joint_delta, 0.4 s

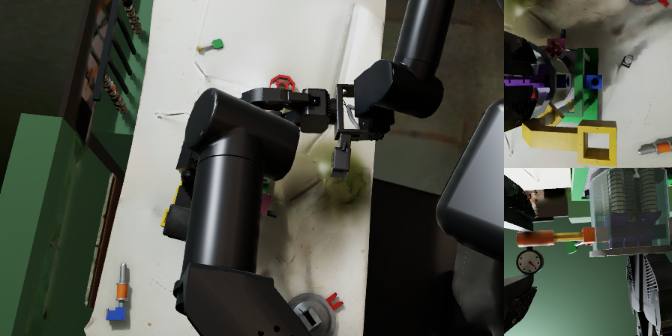R joints 120 -118 -65 -137 -4 62 -62, 425 -179 188, 97 24 -2, 4 -5 100, 52. L joints 70 173 75 -91 -107 -72 30, 427 -30 208, 0 -6 -100, 100 0 0, 11. Camera 304 198 1105, 8 -29 -96, -97 -26 0

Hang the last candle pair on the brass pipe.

R507491493501494508495486 L488499507496506493507499
